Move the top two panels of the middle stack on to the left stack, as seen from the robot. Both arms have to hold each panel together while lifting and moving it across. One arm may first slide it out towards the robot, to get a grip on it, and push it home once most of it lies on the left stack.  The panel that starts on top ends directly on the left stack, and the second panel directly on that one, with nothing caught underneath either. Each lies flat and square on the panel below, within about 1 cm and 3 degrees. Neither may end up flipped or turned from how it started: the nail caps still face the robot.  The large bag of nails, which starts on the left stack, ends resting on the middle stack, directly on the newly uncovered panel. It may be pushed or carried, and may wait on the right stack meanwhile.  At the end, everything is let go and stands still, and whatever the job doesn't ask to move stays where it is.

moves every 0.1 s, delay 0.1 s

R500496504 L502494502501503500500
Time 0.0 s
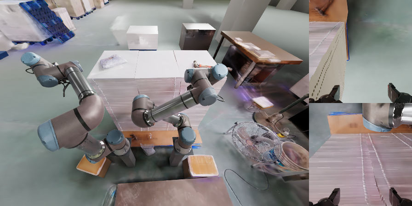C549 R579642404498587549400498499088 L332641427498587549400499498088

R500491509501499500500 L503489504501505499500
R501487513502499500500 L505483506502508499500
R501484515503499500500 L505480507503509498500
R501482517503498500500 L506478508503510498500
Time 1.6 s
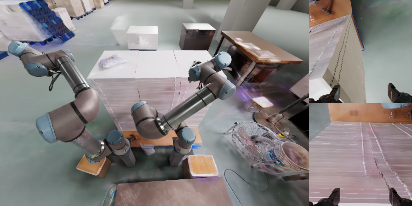C549 R579628418496583556400499494088 L339624436519582554404503529088

R501482518503499501500 L513487517504512498500
R501481518503498501500 L513488518504512498500
R501481518503498501500 L514489519504512498500
R501481518503498500500 L514489519503512498500
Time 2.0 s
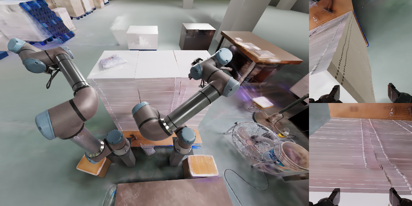C549 R580624422495582557400498493088 L342621440526580554408503539088

R501482518503498500500 L514491519503512498500
R501482518504498500500 L515492519503512498500
R501482518504498500500 L515493520503512498500
R500481518504499500500 L515494520503512498500
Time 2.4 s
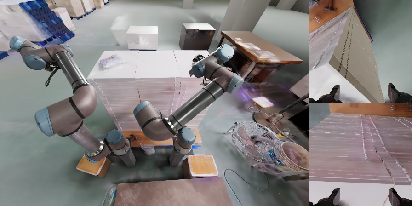C549 R580620426494580559400499491088 L345619444533578553413504548088

R500481518503499500500 L515495520503511498500
R500481518503499500500 L515495520503511498500
R501481518503498500500 L515496520503511498500
R501481518503498500500 L515497520503511498500
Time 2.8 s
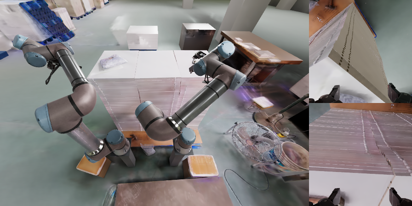C549 R580616430493579562400499490088 L349618449539576551418504557088

R501481518503498500500 L515498520503511498500
R501482518503498500500 L516498520503510498500
R500482518503499500500 L516498520503510498500
R500482518503499500500 L515498520503510498500
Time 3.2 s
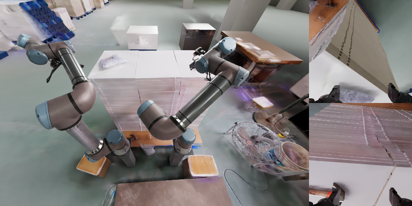C549 R581611435492577563401499489088 L353617453545575549423504564088

R500482518503499500500 L515498520503510498500
R500481518503498500500 L515499520503510498500
R501481518503498500500 L515499520503511498500
R501481518503498500500 L516499520503511498500
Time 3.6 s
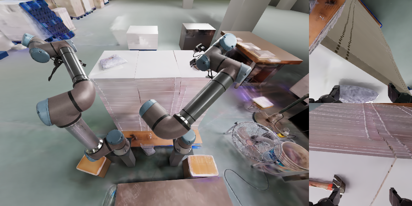C549 R581607439492576565401500488088 L356617458550573547429503570088

R501481518503498500500 L516498520503511498500
R501482518503498500500 L515498520503510498500
R500483517503499500500 L515498519503510498500
R500484516503499501500 L514499518503509498500
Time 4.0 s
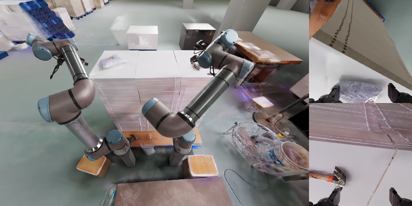C549 R581603443491574567401500486088 L360617463555571544435503576088

R500485514 L513499517502508498500
R500486513502499500500 L511499515502508499500
R500489510 L509499512502506499500
R500492507 L508499511502505499500
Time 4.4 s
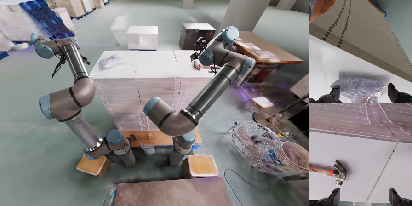C549 R581600446490573568401500485088 L363617466559569542441502581088

R500495504 L507499510502505499500
R500497502 L507499510501505499500
L507499509501505499500
L507499509501505499500
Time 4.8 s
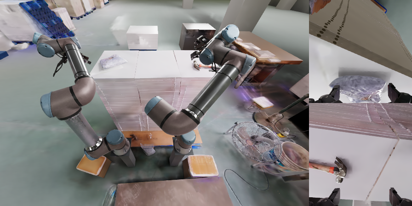C549 R581598448490572568401500485088 L365617469562568540444501583088

L506499508501504499500
L506499507501504499500
L505499507501503499500
L505499506501503500500
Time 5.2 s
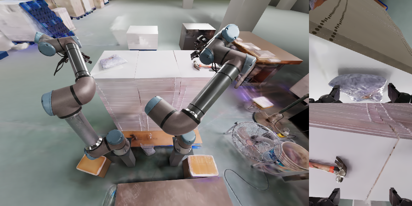C549 R581598448490572568401500485088 L366617471563567538448501585088

L504499506
L504500505501502500500
L504500505
L503500504501502499500
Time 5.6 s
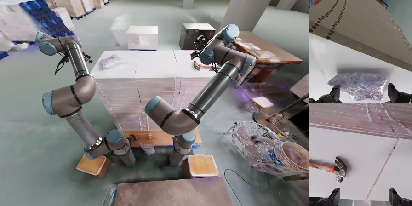C549 R581598448490572568401500485088 L367616472564567537449501586088

L503499504
L503499504501502499500
L503499504
L503499504500502500500
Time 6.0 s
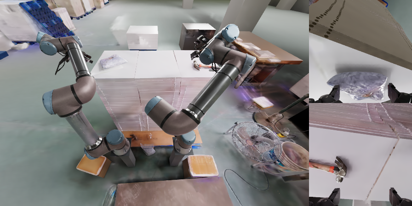C549 R581598448490572568401500485088 L368616473565566537450500587088

L503499504
L503500504500502500500
L503500504
L503500504501502500500
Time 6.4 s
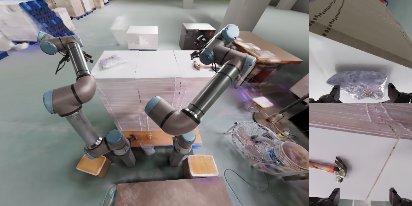C549 R581598448490572568401500485088 L369616474566566536452500588088

L502500503
L502500502
hold
hold
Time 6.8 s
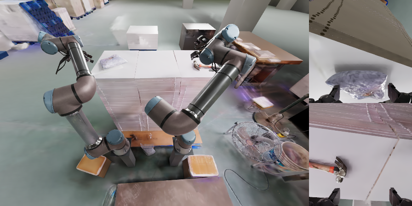C549 R581598448490572568401500485088 L369616474566566536453500588088

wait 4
L501505501
L503511502
L505517503500501500500
L506519503
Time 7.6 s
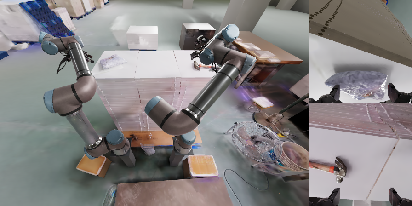C549 R581598448490572568401500485088 L370618475566566535453500588088

L507520503
L507521503
L508522503
L507521503
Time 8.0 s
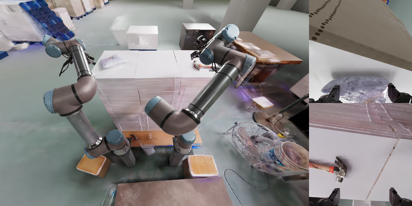C549 R581598448490572568401500485088 L371623476567566535454500589088

L508521503
L509520504
L512517505500500499500
L515515507
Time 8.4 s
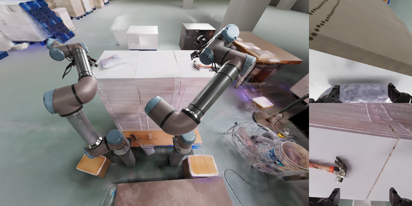C549 R581598448490572568401500485088 L373628477567566535454500589088

L518510508
L520506509500501500500
L521503510
L518501508
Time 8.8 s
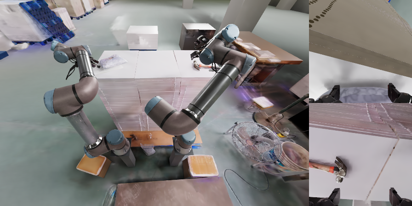C549 R581598448490572568401500485088 L377631479567565535454500589088

L517500509500502500500
L517499510500503500500
L519499511500505500500
L519499513500505500500
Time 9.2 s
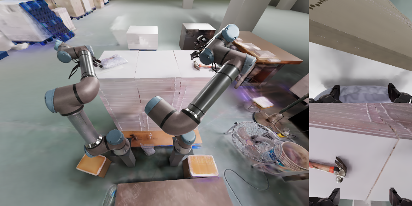C549 R581598448490572568401500485088 L381632481568565534456500590088

L520500514500506500500
L520500514500506500500
L520500515500506500500
L520500514500506500500
